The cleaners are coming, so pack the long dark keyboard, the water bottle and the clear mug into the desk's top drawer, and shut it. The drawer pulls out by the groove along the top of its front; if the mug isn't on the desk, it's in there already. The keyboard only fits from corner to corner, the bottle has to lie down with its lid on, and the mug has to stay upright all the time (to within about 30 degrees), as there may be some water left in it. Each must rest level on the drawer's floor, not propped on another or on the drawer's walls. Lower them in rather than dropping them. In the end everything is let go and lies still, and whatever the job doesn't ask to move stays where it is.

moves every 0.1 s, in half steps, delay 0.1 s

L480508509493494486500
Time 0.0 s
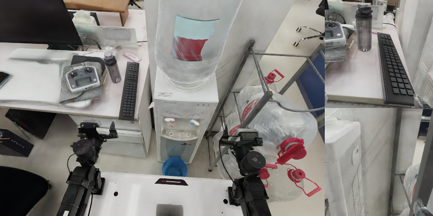C556 R580667342505506600600500495088 L434671350506514599600499494087

L459518520489490475500
L443520531486486461500
L438516535488484453500
L434512539489484448500
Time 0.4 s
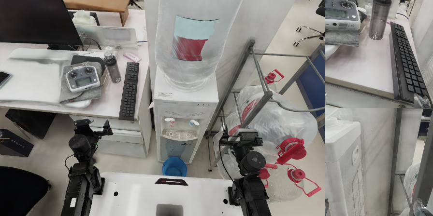C556 R580667342505506600600500495088 L424678353499526597598481506087

L432508541491484448500
L430512542495488446500
L428518542497490446500
L428522540501494446494
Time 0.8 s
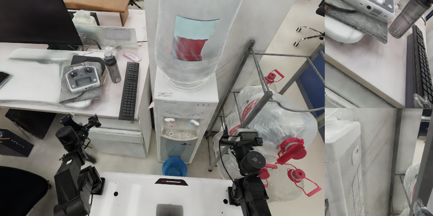C556 R580667342505506600600500495088 L409684360498537593583449523087

L428524540505498446494
L430528538509500443492
L432530535511502443495
L432530533513504443493
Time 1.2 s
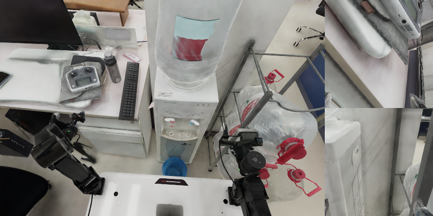C556 R580667342505506600600500495088 L394692367507536593556421526079

L431532531513504443494
L433534529511504443492
L433534529511502441495
L441536531512502451495
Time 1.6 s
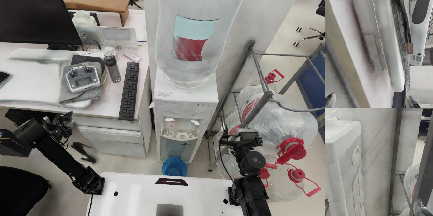C556 R580667342505506600600500495088 L379701373518525595523405520069

L452536532512504461500
L469528530511504477500
L483522523511502489500
L495508514508502498500
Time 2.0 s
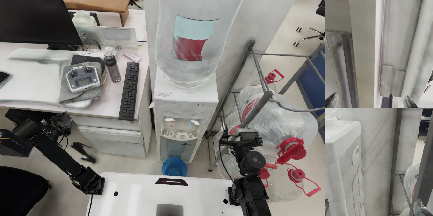C556 R580667342505506600600500495088 L370709379523514596501401514065

L502498506
L502494502
L504496502
L504496502
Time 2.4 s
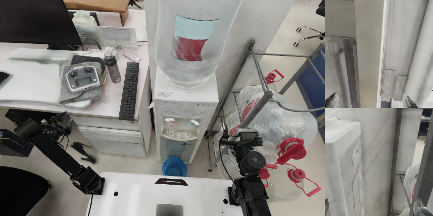C556 R580667342505506600600500495088 L369709380523512597500401512065

L504496502
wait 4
L499502518
L500506536
L502510548
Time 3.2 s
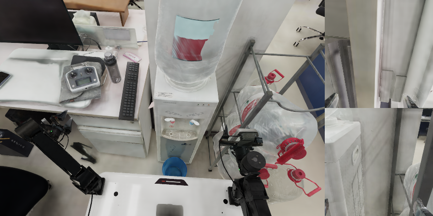C556 R580667342505506600600500495088 L369709382524511597502401511065

L503514550498498496500
L500510540498496496500
L497510528496496496500
L497508514496496496500
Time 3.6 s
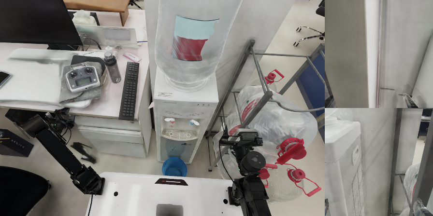C556 R580667342505506600600500495088 L371709391525511596501401511065

L496506506
L496482502502498500500
L496462504504498500500
L496450504506498500500
